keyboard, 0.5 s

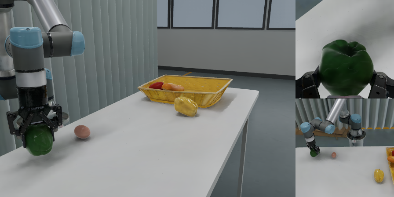R -312 337 746, 0 100 0, 85 0 53, 73. Camera 393, 0 27 96, 100 0 0

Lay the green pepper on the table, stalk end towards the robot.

> f21 x40
